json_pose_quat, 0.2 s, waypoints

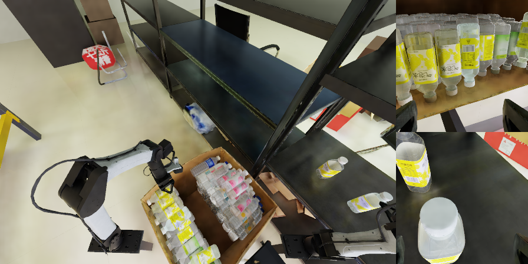R 126 -685 164, 85 -1 -53, 5 -99 10, 92. L 216 210 49, -30 -23 -93, -73 -57 38, 72. Camera -43 51 791, 62 2 -78, 2 -100 -1
{"right": {"position": [0.126, -0.685, 0.164], "rotation": [0.032, 0.872, 0.044, 0.486], "gripper": 0.092}, "left": {"position": [0.216, 0.210, 0.049], "rotation": [0.173, 0.881, -0.431, -0.086], "gripper": 0.072}}

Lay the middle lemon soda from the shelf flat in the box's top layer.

{"right": {"position": [0.154, -0.668, 0.139], "rotation": [-0.022, 0.816, 0.002, 0.578]}, "left": {"gripper": 0.073}}
